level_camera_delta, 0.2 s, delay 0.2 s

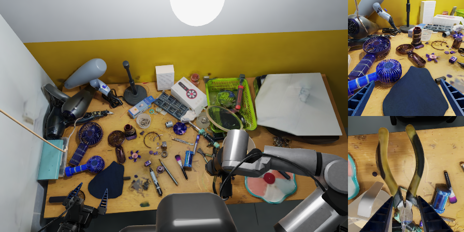R 187 975 222, 0 100 1, -100 0 -1, 38. L -306 1007 157, 21 28 93, 97 0 -22, 101. Camera 1111, 1 90 43, 100 -1 0

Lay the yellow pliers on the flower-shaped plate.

R511451496503491503462
